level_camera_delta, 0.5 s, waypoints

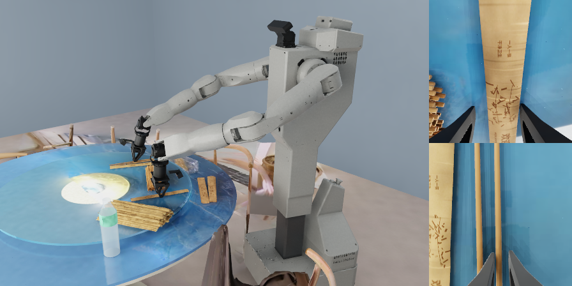R -440 845 2046, -28 95 -11, -35 1 94, 14. L -251 846 1643, -5 100 -1, 35 1 -94, 43. Base. Camera 891, 0 34 94, 100 0 0

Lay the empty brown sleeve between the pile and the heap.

R522469497499498496503 L523468500499502497503 B500500500
